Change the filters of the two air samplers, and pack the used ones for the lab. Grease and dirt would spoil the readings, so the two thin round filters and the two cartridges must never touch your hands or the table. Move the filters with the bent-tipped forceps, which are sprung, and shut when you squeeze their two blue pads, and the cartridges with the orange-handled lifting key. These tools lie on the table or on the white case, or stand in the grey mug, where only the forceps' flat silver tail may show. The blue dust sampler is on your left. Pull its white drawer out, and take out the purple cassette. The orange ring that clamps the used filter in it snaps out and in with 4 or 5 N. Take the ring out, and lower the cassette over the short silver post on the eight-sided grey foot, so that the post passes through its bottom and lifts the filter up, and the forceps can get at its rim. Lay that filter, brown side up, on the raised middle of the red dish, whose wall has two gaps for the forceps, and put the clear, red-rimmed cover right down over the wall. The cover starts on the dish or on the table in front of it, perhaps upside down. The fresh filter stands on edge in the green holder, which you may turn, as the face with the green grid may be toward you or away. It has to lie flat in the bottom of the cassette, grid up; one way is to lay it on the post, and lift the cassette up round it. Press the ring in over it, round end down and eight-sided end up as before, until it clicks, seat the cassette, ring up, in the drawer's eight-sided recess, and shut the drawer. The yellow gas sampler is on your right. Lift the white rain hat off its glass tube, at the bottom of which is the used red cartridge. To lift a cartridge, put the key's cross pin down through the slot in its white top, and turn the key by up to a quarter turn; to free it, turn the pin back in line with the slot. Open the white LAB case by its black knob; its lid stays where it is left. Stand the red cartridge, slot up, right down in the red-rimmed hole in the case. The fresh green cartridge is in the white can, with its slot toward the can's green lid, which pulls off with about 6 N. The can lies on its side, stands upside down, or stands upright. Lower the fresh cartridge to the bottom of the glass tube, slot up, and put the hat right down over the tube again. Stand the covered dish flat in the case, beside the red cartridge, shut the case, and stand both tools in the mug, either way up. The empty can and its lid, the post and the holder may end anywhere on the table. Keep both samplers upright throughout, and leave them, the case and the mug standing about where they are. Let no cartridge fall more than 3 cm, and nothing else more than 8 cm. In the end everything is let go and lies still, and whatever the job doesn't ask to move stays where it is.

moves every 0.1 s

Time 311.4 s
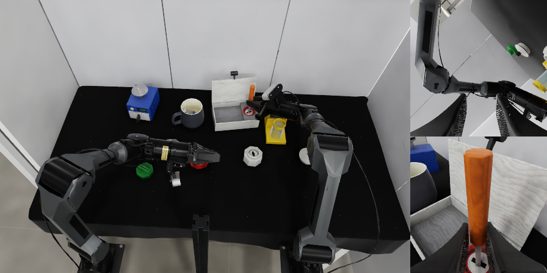C555 R540717443425529560563502578016 L509697366598519494491570570030

R500500501501516500490
R500500501500518499490
R500499502500519499490
R500499502500519499490
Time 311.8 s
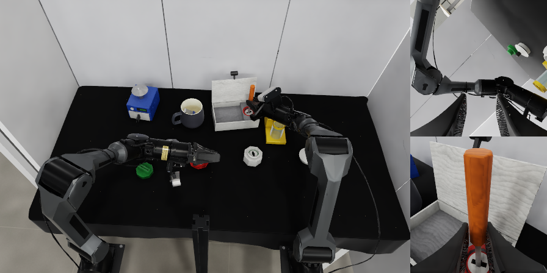C555 R540717443440529575578502562015 L509697366598519494491570570030

R501499501500518500490
R501499501500518500490
R502499501500518499490
R501499501500518499490
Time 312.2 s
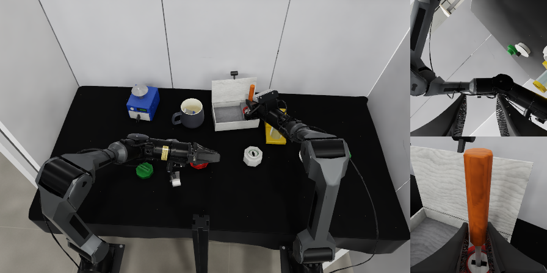C555 R540717444454528584588502547015 L509697366598519494491570570030

R502499500500518499490
R502499500500518499490
R502499500499517500490
R502499499499516500490
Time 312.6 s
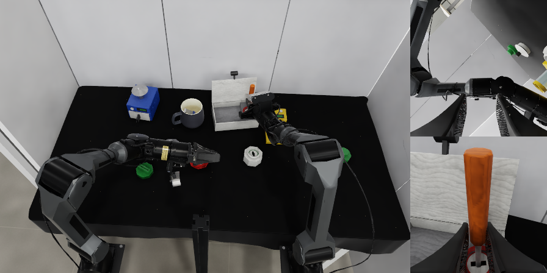C555 R540717444472528592596501528015 L509697366598519494491570570030

R502499499499516500490
R502499499499516499490
R502499499499516500490
R502499499500516500490
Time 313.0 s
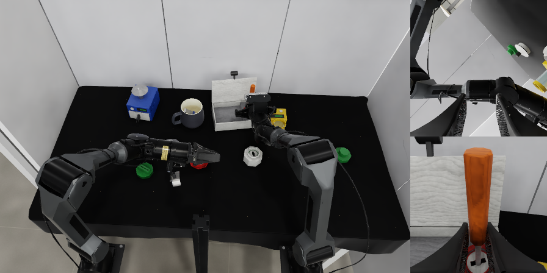C555 R541717444490529595600502510016 L509697366598519494491570570030

R502499500500517500490
R501498501501518499490
R501499501500518499490
R501498501500518500490
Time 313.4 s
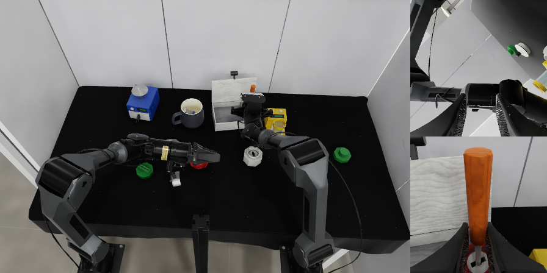C555 R542717444509530595599502490016 L509697366598519494491570570030

R501498501500518500490
R502498501501518500490
R502498501501518500490
R501498500501518500490
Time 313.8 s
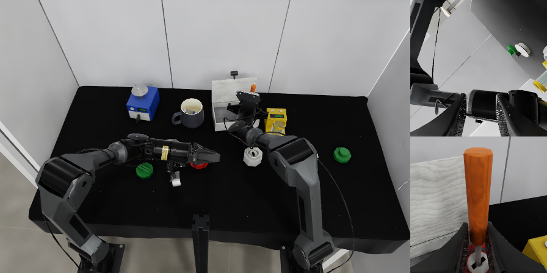C555 R542717444531530590594502467016 L509697366598519494491570570030

R501498500500513499490
R501498500500507499490
hold
R499498501
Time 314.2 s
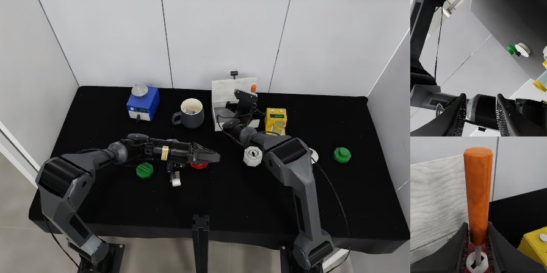C555 R543717444538530587591502459016 L509697366598519494491570570030

R499498501
R499498501
R499494501
R499490501
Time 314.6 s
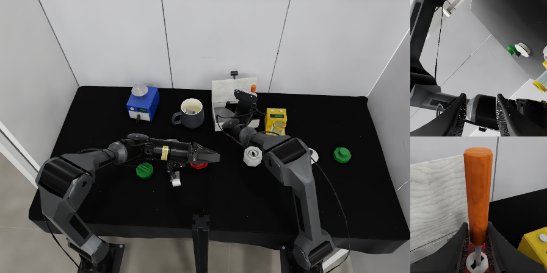C555 R543717444539530587591501459016 L509697366598519494491570570030

R499487501
R499484501
R499481501
R499478500
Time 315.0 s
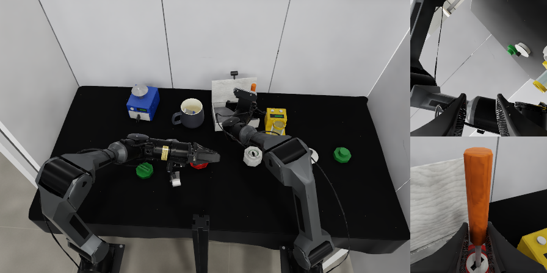C555 R543716444540531586591499459016 L509697366598519494491570570030

R498480500503499501490
R498484500503499501490
R498487501502499502490
R498488501
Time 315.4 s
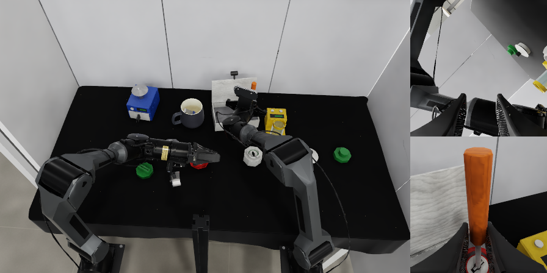C555 R543714444540531587591500459016 L509697366598519494491570570030

R498488501
R498491501
R498495501
R498499500
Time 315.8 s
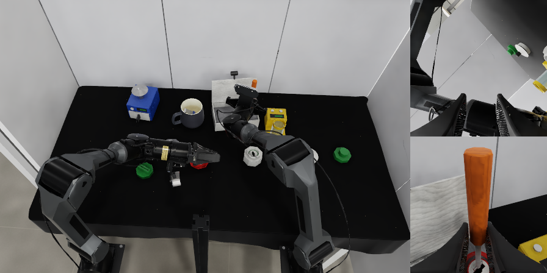C555 R543712444539530587591501459016 L509697366598519494491570570030

hold
hold
hold
hold
R500491499
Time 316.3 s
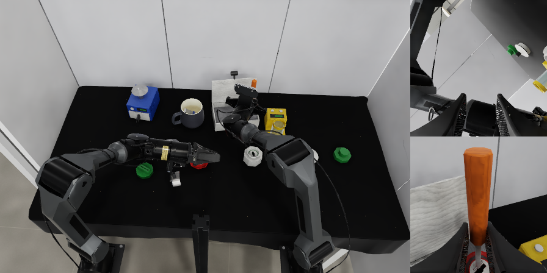C555 R542711444538530587591502459016 L509697366598519494491570570030

R501482499
R500482485500494499490
R498487470500489499490
R497494465500486499490
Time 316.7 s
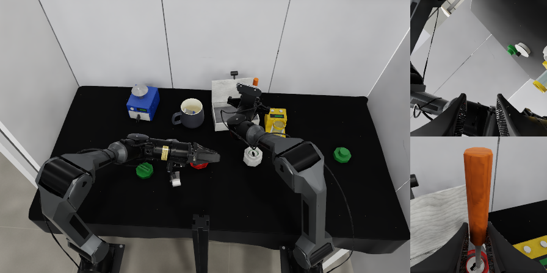C555 R542705438532529590594501466016 L509697366598519494491570570030

R496497463500485499490
R495497461500484500490
R496498463500485500490
R496499462500484500490
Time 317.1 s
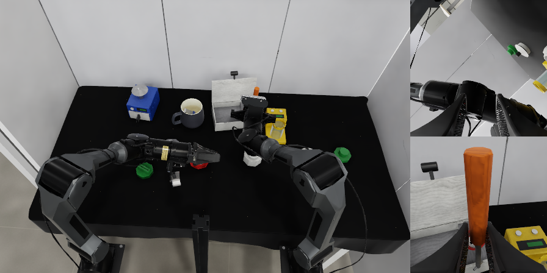C555 R541703427518529594598501481016 L509697366598519494491570570030

R496500460500484499490
R496500463499485499490
R496501462499485500490
R496503460499484500490
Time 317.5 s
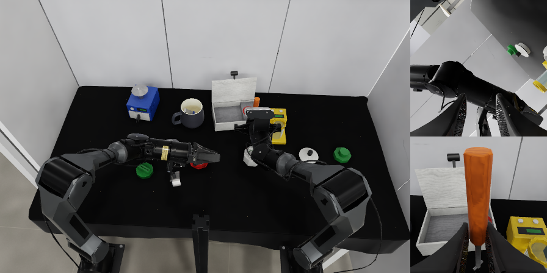C555 R539701412498529596600501502016 L509697366598519494491570570030

R497504463500485500490
R497506462500485499490
R499507461499485499490
R500508463499487499490
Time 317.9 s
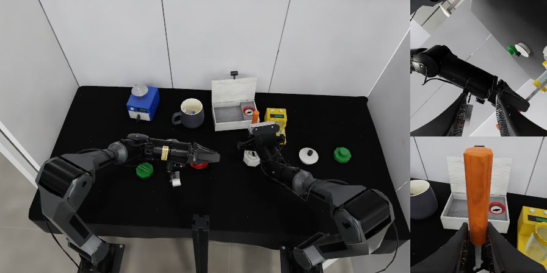C555 R537702399480529594598501521016 L509697366598519494491570570030

R500509462499486500490
R500510461499485500490
R500510467499488500490
R499511467499488500490
